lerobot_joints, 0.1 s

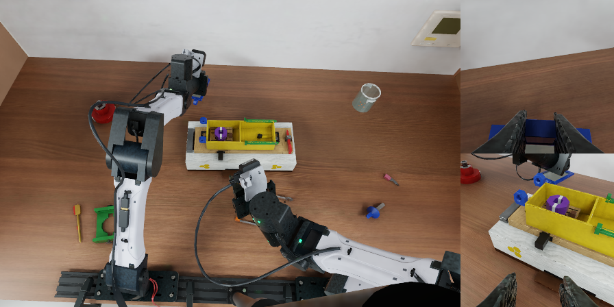R joints 59 68 24 19 27 12, 243 6 165, 81 46 -37, 49 -87 0, 29. L joints -9 140 100 8 4 3, 647 143 68, 83 -19 -53, -22 -97 0, 18. Camera -32 33 836, 45 0 -89, 3 -100 2
{"right_j1.pos": 58.7, "right_j2.pos": 68.1, "right_j3.pos": 24.4, "right_j4.pos": 19.1, "right_j5.pos": 26.7, "right_j6.pos": 11.6, "right_grip.pos": 33, "left_j1.pos": -8.6, "left_j2.pos": 140.4, "left_j3.pos": 100.4, "left_j4.pos": 7.8, "left_j5.pos": 3.9, "left_j6.pos": 3.0, "left_grip.pos": 20}

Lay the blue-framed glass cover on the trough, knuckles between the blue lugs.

{"right_j1.pos": 58.7, "right_j2.pos": 68.1, "right_j3.pos": 24.4, "right_j4.pos": 19.1, "right_j5.pos": 26.7, "right_j6.pos": 11.6, "right_grip.pos": 34, "left_j1.pos": -8.2, "left_j2.pos": 133.0, "left_j3.pos": 94.5, "left_j4.pos": 5.4, "left_j5.pos": 10.8, "left_j6.pos": 7.4, "left_grip.pos": 0}
